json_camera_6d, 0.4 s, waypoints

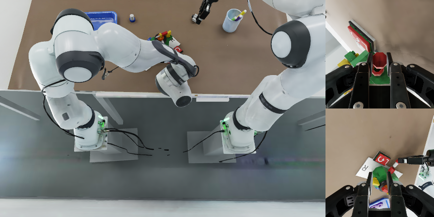R 177 -438 995, -34 53 78, -14 79 -60, 29. L 47 -250 1104, -13 -65 75, -53 68 51, 25. Camera 1001, 1 -31 -95
{"right": {"position": [0.177, -0.438, 0.995], "rotation": [0.930, 0.313, 0.191, -0.141, 0.786, -0.602], "gripper": 0.029}, "left": {"position": [0.047, -0.250, 1.104], "rotation": [0.840, 0.329, 0.431, -0.527, 0.683, 0.506], "gripper": 0.025}}

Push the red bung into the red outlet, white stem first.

{"right": {"position": [0.177, -0.438, 0.995], "rotation": [0.930, 0.314, 0.191, -0.142, 0.787, -0.601], "gripper": 0.029}, "left": {"position": [0.043, -0.256, 1.100], "rotation": [0.835, 0.341, 0.432, -0.538, 0.672, 0.508], "gripper": 0.000}}
